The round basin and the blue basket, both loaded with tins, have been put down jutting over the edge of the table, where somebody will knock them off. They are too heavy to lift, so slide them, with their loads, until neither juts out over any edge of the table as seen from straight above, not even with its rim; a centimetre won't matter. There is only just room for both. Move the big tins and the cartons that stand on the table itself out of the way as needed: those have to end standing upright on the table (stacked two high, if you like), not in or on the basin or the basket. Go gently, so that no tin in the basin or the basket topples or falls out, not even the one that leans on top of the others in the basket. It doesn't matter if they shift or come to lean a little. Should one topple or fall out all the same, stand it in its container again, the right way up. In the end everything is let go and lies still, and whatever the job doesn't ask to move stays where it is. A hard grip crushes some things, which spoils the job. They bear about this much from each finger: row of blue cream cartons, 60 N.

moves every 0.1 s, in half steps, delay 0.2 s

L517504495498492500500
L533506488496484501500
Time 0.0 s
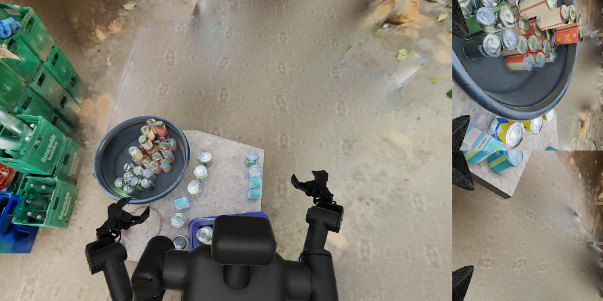C567 R599800353484560578598501519095e576758225 L401800313535558573591498458095e429741196

L556510480496478501500e543472451
L565510477494474501500e547462443
L555512475492484499500
L556510483496482499500
L561512486494474501500e503452458
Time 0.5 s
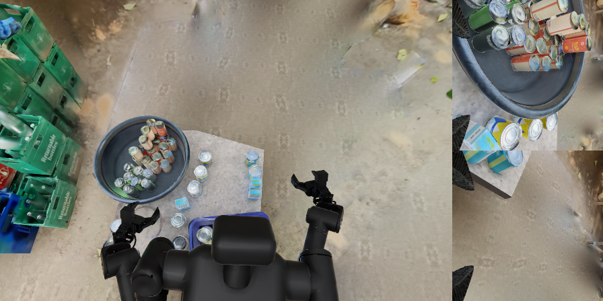C567 R599800353484560578598501519095e576758225 L412802310521562576597497475095e436736188

L560512484492484497500e493460468
L560512494494484499489
L564514505494476501489
L564506507496484497491e498496498
L558506516496482497495e499510508
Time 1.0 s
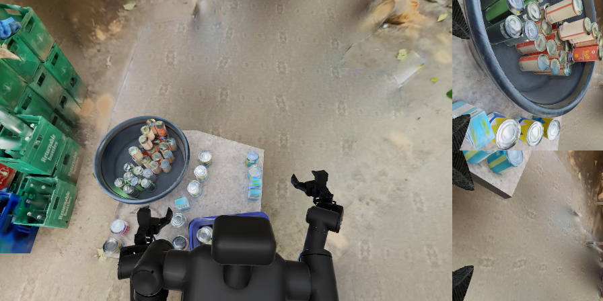C567 R599800353484560578598501519095e576758225 L422805308504565575600499495091e439731183

L555512522494476501500
L560504529498484498500
L548500529498486498500e504528523
L537506523498486500500e498526524
L537502523500490500500
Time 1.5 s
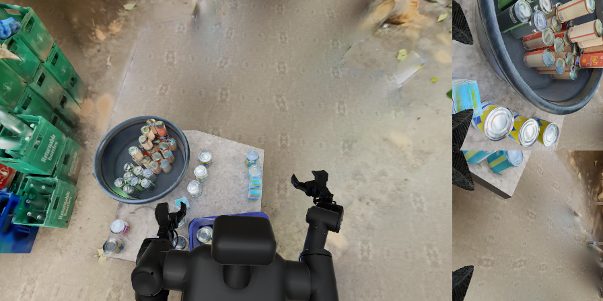C567 R599800353484560578598501519095e576758225 L435808312489569571599499516084e443735186

L530504515498490500500
L518502511498494498500e485514516
L513506508500496498500e473510514
L505510507500496502500
L511514504498496500500
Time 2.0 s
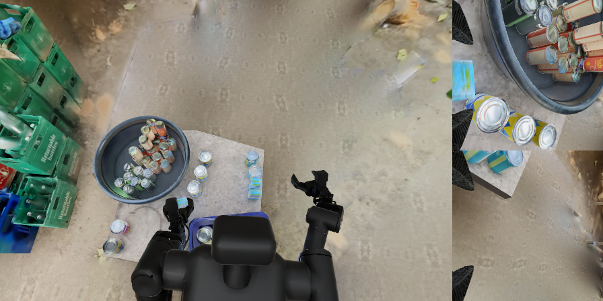C567 R599800353484560578598501519095e576758225 L441809316483570570597499524084e442740191

L507510505500494500500e478508512
L506510503e467506514
L505510505498498502500
L506510503
L505504505e480504511
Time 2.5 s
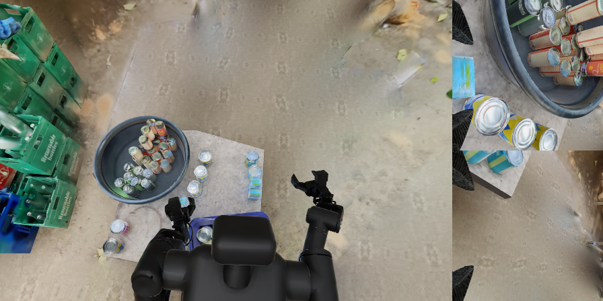C567 R599800353484560578598501519095e576758225 L442812316480571568596501528084e438741193

Le477500506
hold
hold
hold
hold
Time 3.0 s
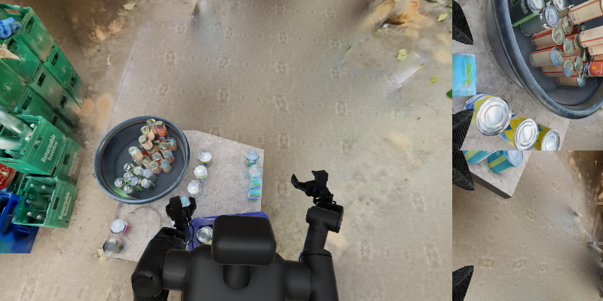C567 R599800353484560578598501519095e576758225 L443813317480571568596500528084e435742195

hold
L499516496500496500500
L497532491
L500544490e474500510
L501544494e463502516
L500534498
L500524500
L500512502500498500462e476502512
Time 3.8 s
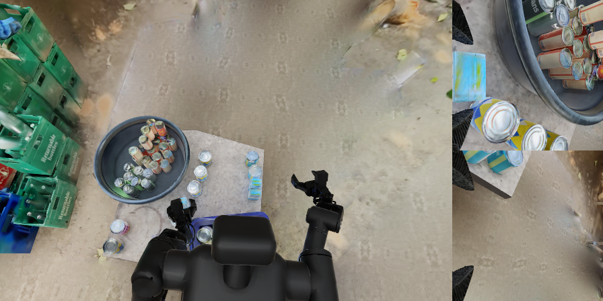C567 R599800353484560578598501519095e576758225 L443821316479571567595500530084e432743196

L500504500500498500462e476500510
L502500500500502500468
L500500500500502500485
L500500500500500500490
L500500500500500500490
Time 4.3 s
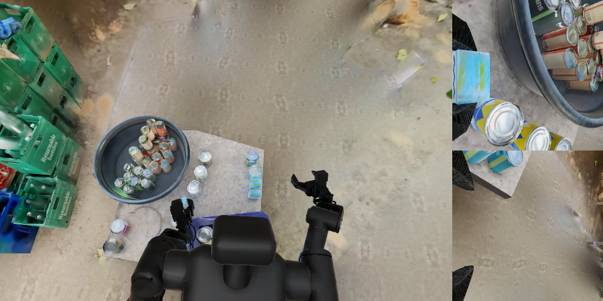C567 R599800353484560578598501519095e576758225 L443823316478571567595500530057e429743198

L500500500500500500490
L500486500
L500470500
L498460502
L495462503e462488506
L498478502e464492508
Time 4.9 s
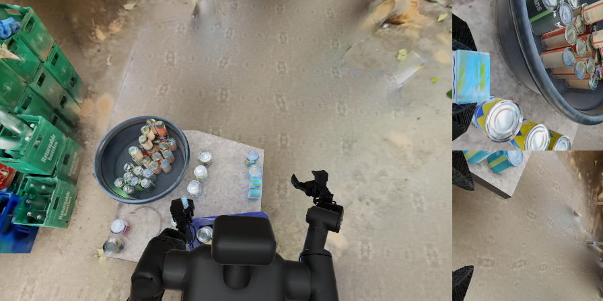C567 R599800353484560578598501519095e576758225 L443819316479571567595500530057e428742198

L499490506
L502496502
L500496502
L500496502
L499496504
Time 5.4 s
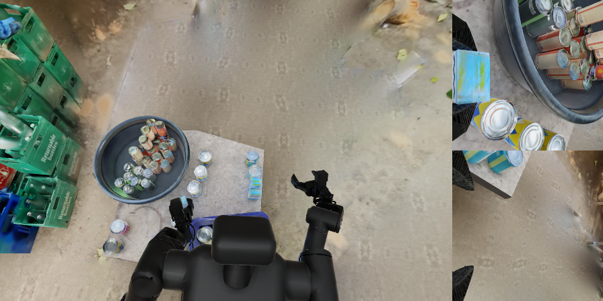C567 R599800353484560578598501519095e576758225 L443816316479571567595500530057e424741198

L500496502
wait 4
L481500493
L462500485
L441502475
L434502470
L436502470e465458480
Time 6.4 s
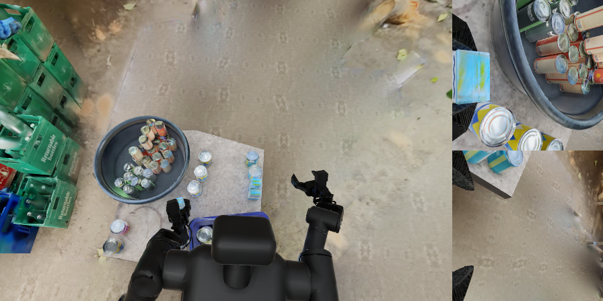C567 R599800353484560578598501519095e576758225 L437816313479571567595499530057e421737196

L436502470e469458480
L432502470
L427504465
L429504465
L429504465498502502490
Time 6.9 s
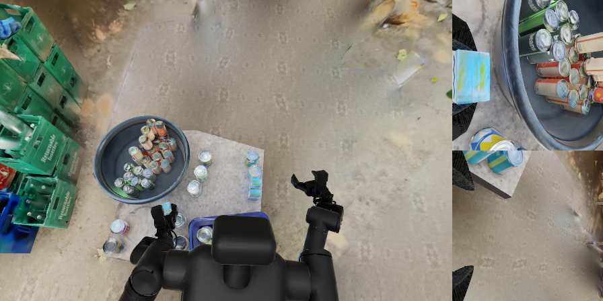C567 R599800353484560578598501519095e576758225 L420816307479571568595499530057e414727191

L427502467
L425502466
L427502467e501470482
L432502470e503476484
L436504472
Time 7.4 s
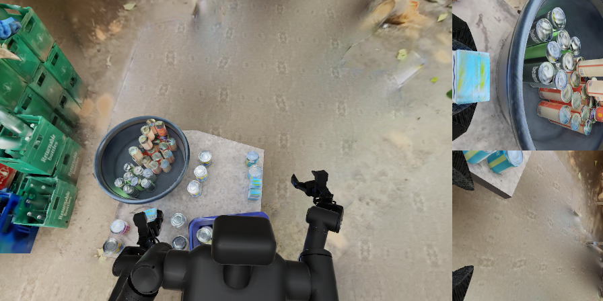C567 R599800353484560578598501519095e576758225 L404816299480571568596500528057e410718187

L445506476
L453506477
L470504485
L479512490
L485518493
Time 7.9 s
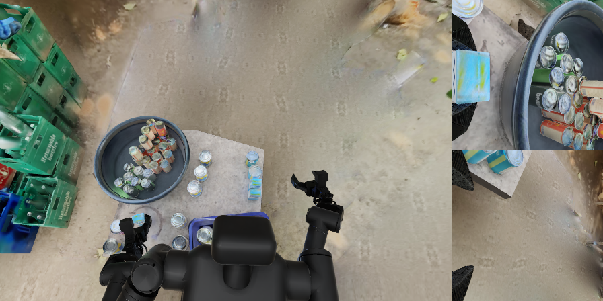C567 R599800353484560578598501519095e576758225 L392817294479571567596500529057e410714185

L485518495
L490514498
L492510499
L496510499
L498512500
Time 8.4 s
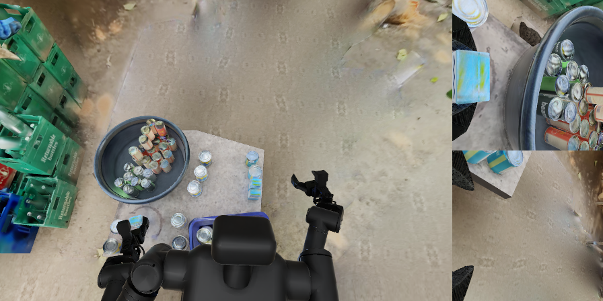C567 R599800353484560578598501519095e576758225 L389820292479571567596500529057e410715186

L500512502
L498512502
L498508502
L500504500502502498527
L500502500500502498527
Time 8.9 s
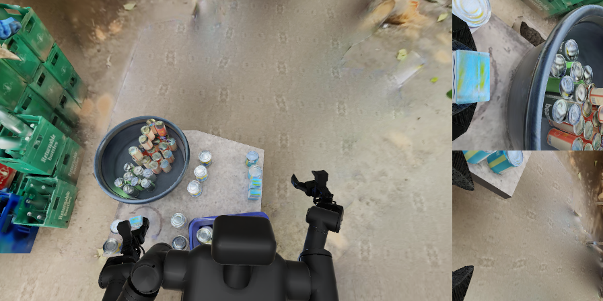C567 R599800353484560578598501519095e576758225 L388823293479571567596500529057e410717186

L498502498498500500522
L499502496498498500510
L499504496
L501504496
L500502498
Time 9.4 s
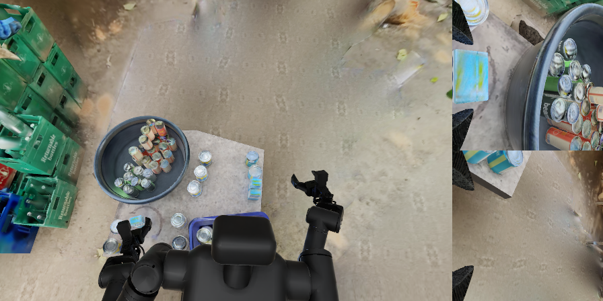C567 R599800353484560578598501519095e576758225 L388823293480571568596500529084e410717186

hold
hold
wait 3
L500478500502506500500
L502454498502512500500
L518436489500526502510
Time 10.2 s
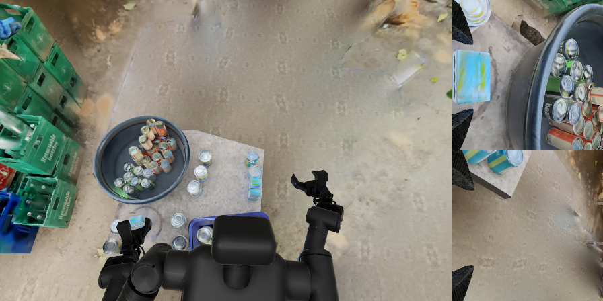C567 R599800353484560578598501519095e576758225 L389822293481571568596499528084e409714186

L538428482498536502510
L550448470498536502509
L559470468500534502505
L550488470498524500500
L556496471498524500500
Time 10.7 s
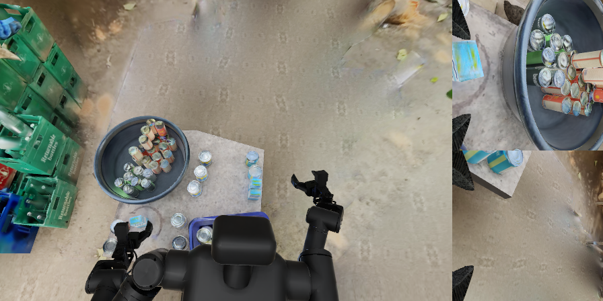C567 R599800353484560578598501519095e576758225 L397808290498570571600500503094e406701183

L566498469498530500500e503480492
L558502470498526498500e505486495
L554500473500524498500
L562502468500528500500
L554504471498524500500
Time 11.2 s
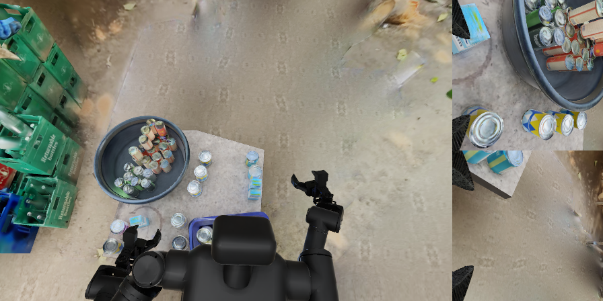C567 R599800353484560578598501519095e576758225 L413806283516570569597500477095e405694182

L556502471498524500500
L566500469498530500500
L560500472498526498500
L557504474500526498500
L564508469500530500500
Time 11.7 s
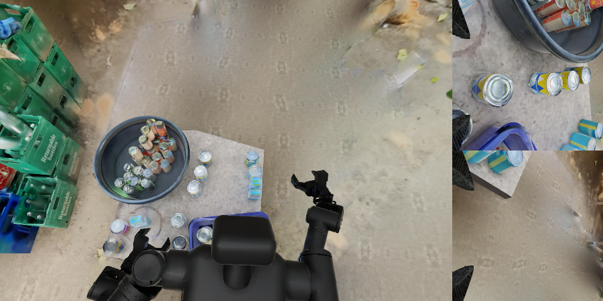C567 R599800353484560578598501519095e576758225 L428806276532571563589500455095e403692184

L554508471498524500500
L554518473498524498500e492516509
L560530472498530498500e489528514
L548528480500526500500
L532532489500522500500
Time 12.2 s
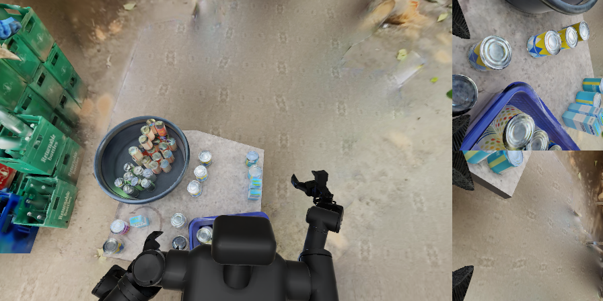C567 R599800353484560578598501519095e576758225 L442811269547571553575500434095e399694187

L524540490500520498500
L517538493500518500500
L515532495500516500500
L511518498500510500500
L504516499
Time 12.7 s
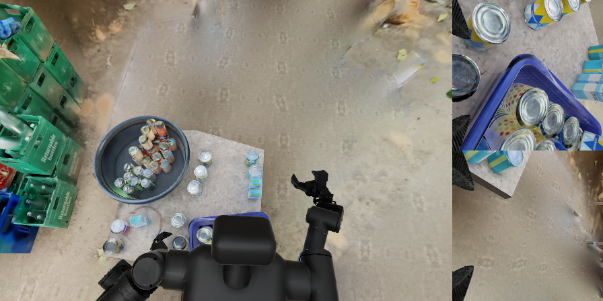C567 R599800353484560578598501519095e576758225 L448819267555571544563500422095e396701192

L502516498500504500500
L500518498500506500500
L502514498
L502512498500504500500
L502512498
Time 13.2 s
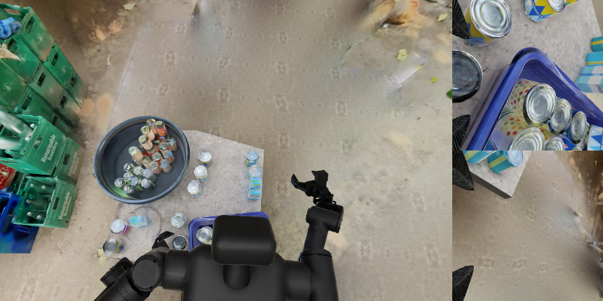C567 R599800353484560578598501519095e576758225 L449823267556571543560500420095e395705194

L502512498500504498500
L502512498
L500508500
hold
hold
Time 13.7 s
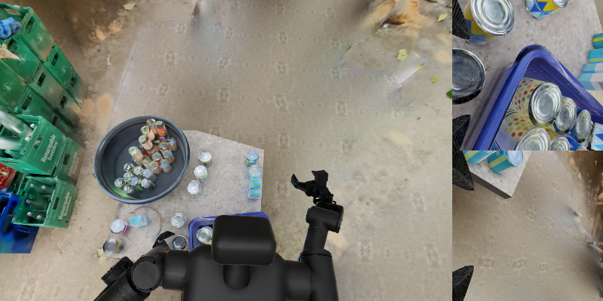C567 R599800353484560578598501519095e576758225 L449825267557570542559500419095e395708195

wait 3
L498516498
L496534497
L496542499
L500542502
L502532502
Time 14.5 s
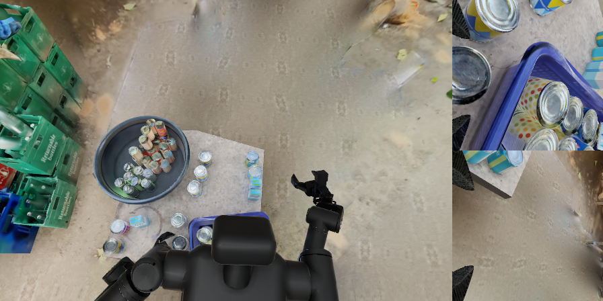C567 R599800353484560578598501519095e576758225 L448831266558571541558500419095e396712196

L502524502
L500512502500500500466
L500504502500500500466
L500500500500500500471
L500500500500500500484
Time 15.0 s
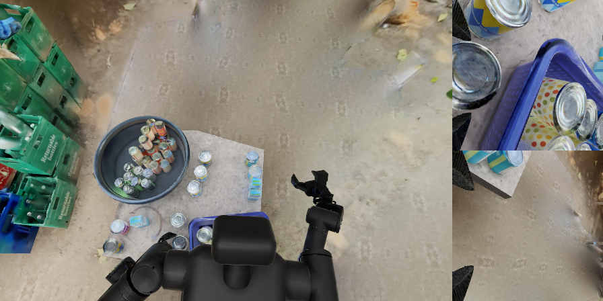C567 R599800353484560578598501519095e576758225 L449836266558570541558500419077e398717198

L500500500500500500490
L500500500500500500490
L500500500500500500490
L500484500
L500470500
L502462502
L502462502
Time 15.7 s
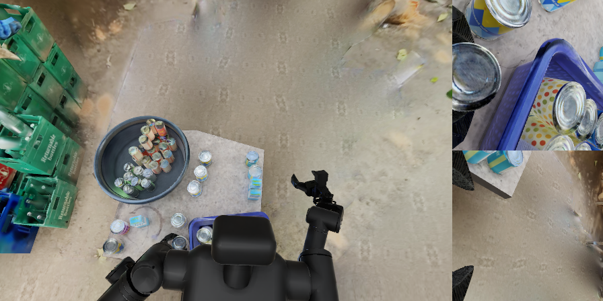C567 R599800353484560578598501519095e576758225 L448834266558571541558500419072e397715197

L502476502
L502490502
L499496504
L499496504
hold
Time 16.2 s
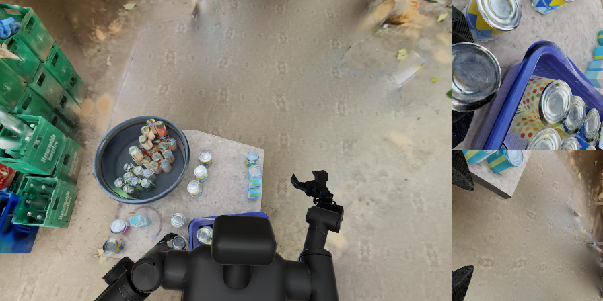C567 R599800353484560578598501519095e576758225 L448829266558571541558500419072e396711196

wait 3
L482500499
L462500495
L439504489
L429504485
L441506490
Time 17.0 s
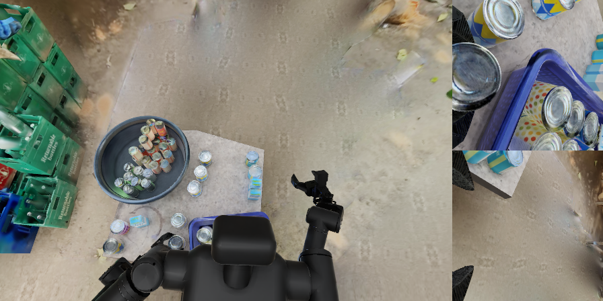C567 R599800353484560578598501519095e576758225 L442828265558570542558500419072e395710197

L449508491
L453508492
L454510494
L474506497
L484512499
